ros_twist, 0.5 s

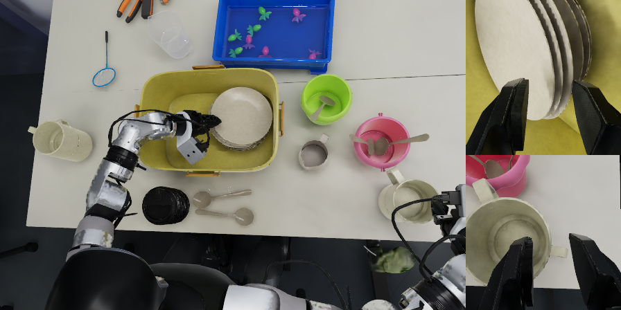R 169 -480 164, 58 4 -81, 6 -100 0, 33. L 356 1 85, 19 -53 -82, -28 78 -57, 33. Camera 149 -200 874, 16 18 -97, 1 -98 -18

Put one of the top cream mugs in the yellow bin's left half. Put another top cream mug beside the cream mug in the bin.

right_twist: {linear: {x: 0.000, y: 0.000, z: 0.000}, angular: {x: 0.00, y: 0.00, z: 0.00}}
right_gripper: {position: 0.034}
left_twist: {linear: {x: -0.006, y: 0.015, z: 0.059}, angular: {x: 0.00, y: 0.00, z: 0.00}}
left_gripper: {position: 0.032}
